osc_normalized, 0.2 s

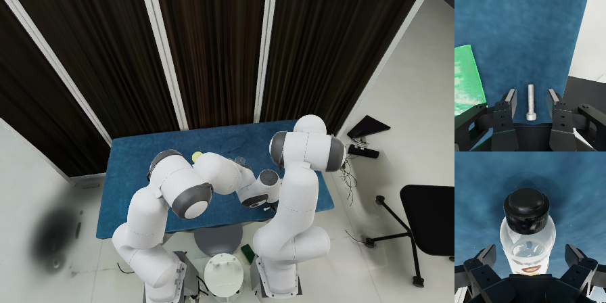R 530 -395 36, 44 42 -79, -69 72 0, 85. L 246 -262 47, 4 -17 -98, -95 -30 2, 38. Camera -192 -34 1235, 54 -2 -84, -7 -100 -2

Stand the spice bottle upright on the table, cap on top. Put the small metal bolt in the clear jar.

[0.000, 0.000, 0.000, 0.000, 0.000, 0.000, -1.00, 0.001, -0.005, -0.025, 0.001, 0.003, 0.006, 0.10]
